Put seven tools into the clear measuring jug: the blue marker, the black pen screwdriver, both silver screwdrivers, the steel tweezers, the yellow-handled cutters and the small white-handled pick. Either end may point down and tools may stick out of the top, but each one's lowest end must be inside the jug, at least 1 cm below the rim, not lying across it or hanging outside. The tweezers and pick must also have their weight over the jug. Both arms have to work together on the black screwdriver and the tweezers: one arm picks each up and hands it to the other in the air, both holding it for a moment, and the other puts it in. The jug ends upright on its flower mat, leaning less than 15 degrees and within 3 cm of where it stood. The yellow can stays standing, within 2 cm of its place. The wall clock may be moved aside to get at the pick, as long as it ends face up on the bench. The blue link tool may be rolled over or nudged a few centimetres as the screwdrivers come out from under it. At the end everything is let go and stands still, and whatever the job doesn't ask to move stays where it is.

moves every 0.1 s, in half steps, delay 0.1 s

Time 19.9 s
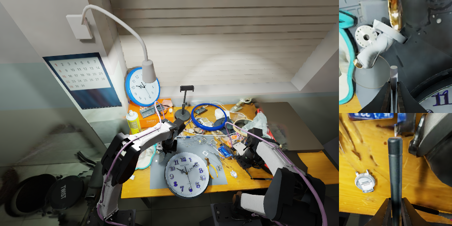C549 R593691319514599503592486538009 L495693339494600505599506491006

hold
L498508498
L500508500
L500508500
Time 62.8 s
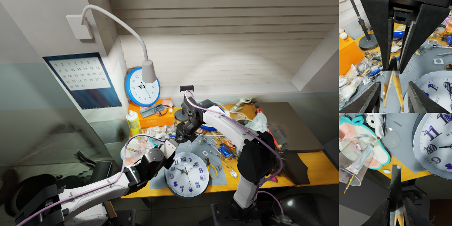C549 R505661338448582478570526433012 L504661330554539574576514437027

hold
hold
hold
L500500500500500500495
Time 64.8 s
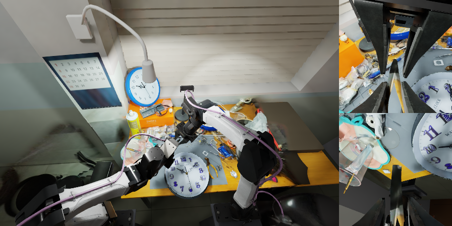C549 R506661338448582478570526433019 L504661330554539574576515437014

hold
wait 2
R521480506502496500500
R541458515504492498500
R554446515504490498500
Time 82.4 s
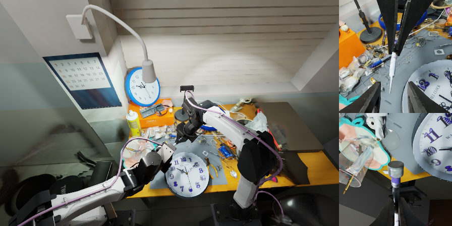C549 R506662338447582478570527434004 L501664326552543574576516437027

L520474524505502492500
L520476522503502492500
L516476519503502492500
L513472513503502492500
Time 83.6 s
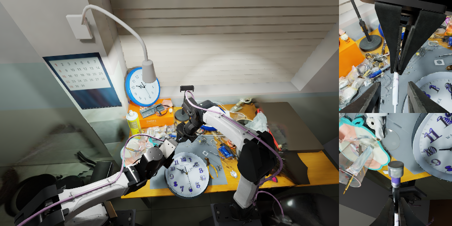C549 R506662338447582478570527434004 L504661330555539574576514436027

hold
hold
L500502500498498502495
L500502500498498502495
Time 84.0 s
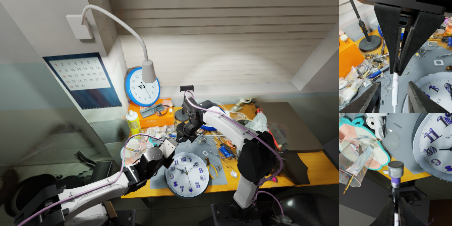C549 R506662338447582478570527434004 L504661330555539574576514436026

L500502500498500502492
L498508498498500502492
L498510496498500502492
L498510496498500502492
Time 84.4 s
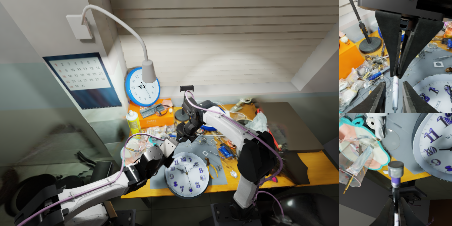C549 R506662338447582478570527434004 L504660330555538574576514436014

L498510496498500502494
L498510496498500502495
L498508496498500502495
L496508498498498502495
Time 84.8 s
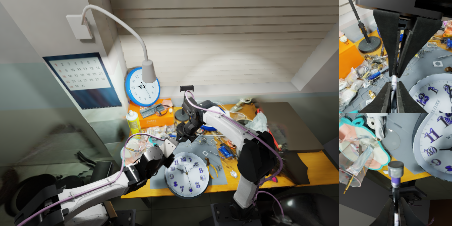C549 R506662339447582478570527434004 L504660330556539574576514436004

L496506498
L496508500
L494506501
L494506501500498502506
L494506501
L496506500
L496506500
L496506500
L494506501
L496506500
L496506500
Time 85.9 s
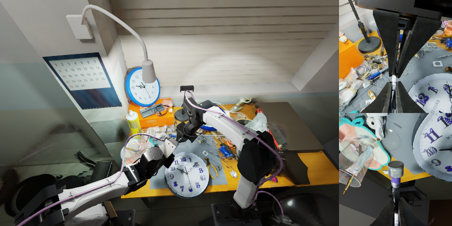C549 R506662338447582478570527434003 L504660330556538574576514436003

L496506500
L496504500
L498504500
L498504500
L498504500
L498504500
L498504500
L498504500
L498504500
R500498500498502500518 L498504500
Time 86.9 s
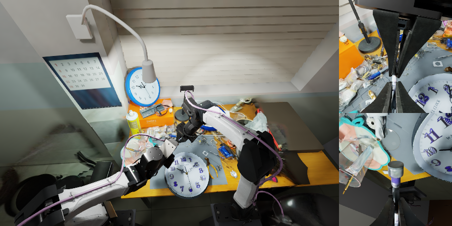C549 R506662338447582478570527434003 L504660330556538574576514436004

R500498500498500500518 L498504500
R498498500500500500511
R494498504 L514478501503504492500
R495498508 L518470502505506488500
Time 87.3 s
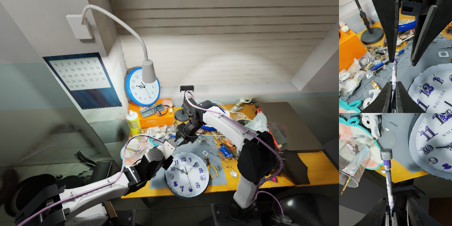C549 R506663337448582477570525433020 L502665329551544574577516438004

R495498510 L518470502505506488500
R515476515508496501500 L518470502505506490500
R536454517510492499500 L514472503505504490500
R549444514510490497500 L510476503503502492500
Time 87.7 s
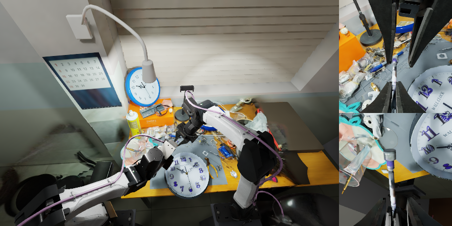C549 R507659339447582478570528434020 L503664329553542574576515437004

R560470499513480491500 L479474508490496499500
R563504481517468485500 L447474515476488506500
R550518476515470485500 L445482509475488508500
R550530476519466482500 L432498502465488513500
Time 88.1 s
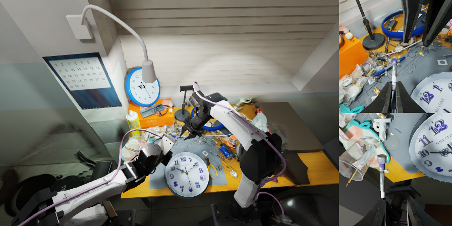C549 R514654340450585481576532443020 L499655334551541576579511440004

R552538477522464480500 L421524493454488520500
R545536484519470482500 L431532492458490520500
R545534488523466482500 L425526488456488520500
R549536492527462482500 L420526485450488520500
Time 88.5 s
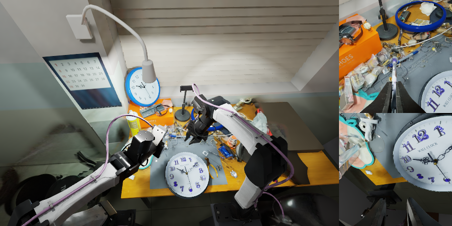C549 R519657336458589482585531457020 L489653336544555571583507444004

R543534492523470484500 L434526484457490518500
R548534494525468484500 L426528484453488518500
R550536496529464483500 L422542479448488521500
R542532496525470484500 L434540480453490518500
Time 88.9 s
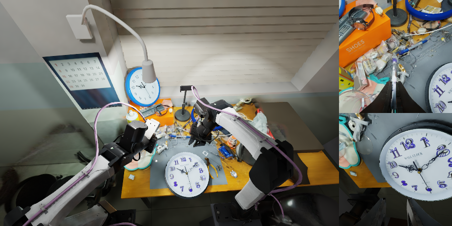C549 R525661333465593486592530473020 L479651339535568564586502450004

R544534496527468484500 L428532480453490518500
R546536498529464481500 L424534476449490518500
R540534499523470484500 L438532477457494516500
R542532500525468482500 L430530476453492518500
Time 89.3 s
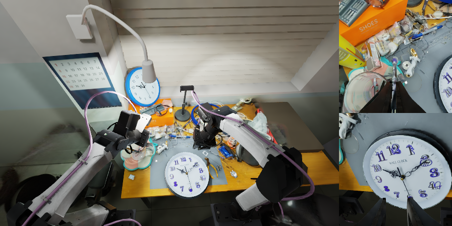C549 R530665330472596491596527490020 L467651342525579555591500459004

R546536502529464481500 L425532472447492519500
R542532500523470484500 L441526473455494516500
R546532498527468484500 L453550468463496513500
R548534502531464481500 L470574456469500511500
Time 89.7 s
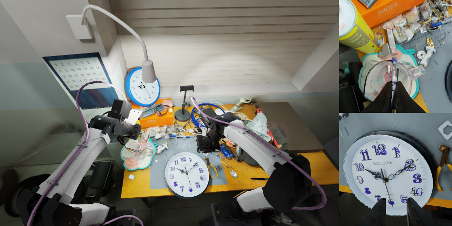C549 R535668328478597499597522506020 L459651344518588544593499464004

R550538498530462479500 L481598462475502508500
R548534500528462480500 L485616467478502506500
R543530506527466482500 L492610477484502503500
R543532504527466482500 L497600486492502503500
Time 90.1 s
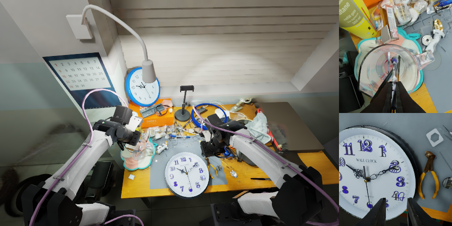C549 R542672324484598508595513527020 L457667340516592535593498464004

R542532502527466482500 L499596492
R542532502525468484500 L497598492
R546534502529464481500 L497570492
R550538502530460479500 L499540494
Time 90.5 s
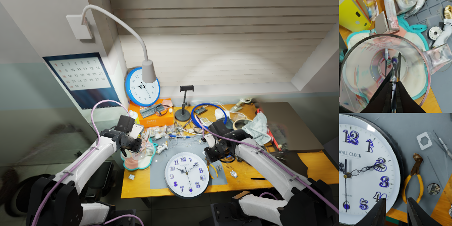C549 R548677322487598518591505542020 L457679340516592536593498464004

R554544497534456477500 L499518494
R554546499534454477500 L497518486494500503500
R541558507522464480500 L494520480490500503500
R525560514511472483500 L494522476488502503500
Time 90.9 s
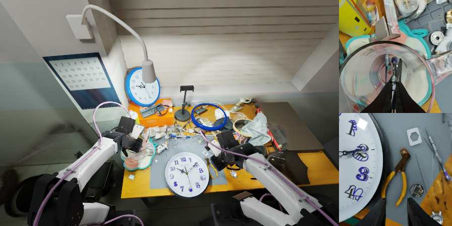C549 R555683318489595528583493556020 L457678342517591538593498464004

R513560517503480486500 L494522476488502503500
R509554515501486488500 L494520478490500503500
R509546511495492488500 L496514482492500503500
R507540511491496489500 L497508490
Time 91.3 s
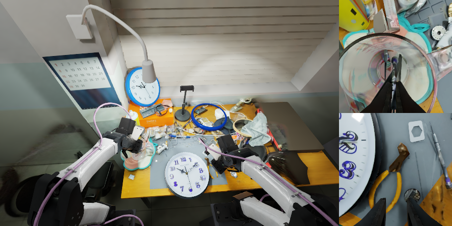C549 R556690319491596526578491562020 L457681339516592535593498463004

R507536509489498489500 L500502496
R507530507489498491500
R507522509491498491500
R507520511491498491500
